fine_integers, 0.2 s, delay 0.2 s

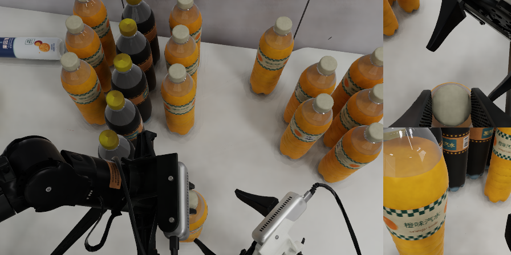R 186 -65 198, 48 80 -36, 85 -52 -1, 95. L 194 -5 279, 12 -66 -74, -98 -21 2, 29. Camera 80 -32 865, 35 6 -93, 15 -99 0
18572,-6524,19770,-19381,-10753,-13140,9493,19431,-507,27920,20024,-16057,7459,2949

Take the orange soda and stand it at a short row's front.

22049,-9191,19877,-21449,-8626,-14345,7954,17867,8239,27761,22008,-14127,8180,1608
